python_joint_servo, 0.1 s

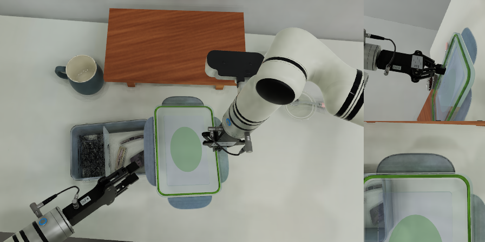R joints 68 86 -136 -82 83 79 60, 305 -89 165, -7 14 -99, 4 -99 -14, 2. L joints -1 -75 -13 -95 134 41 98, 242 88 200, 59 -76 -26, -27 11 -96, 44. Camera 149 2 851, 30 -2 -95, -1 -100 2
right.servo_j([1.194, 1.500, -2.381, -1.430, 1.445, 1.370, 1.042])
right.gripper.move(0.002)
left.servo_j([-0.015, -1.311, -0.236, -1.653, 2.344, 0.710, 1.710])
left.gripper.move(0.044)

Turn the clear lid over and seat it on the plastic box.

right.servo_j([1.215, 1.482, -2.364, -1.373, 1.501, 1.393, 0.736])
right.gripper.move(0.001)
left.servo_j([-0.056, -1.363, -0.193, -1.574, 2.386, 0.796, 1.767])
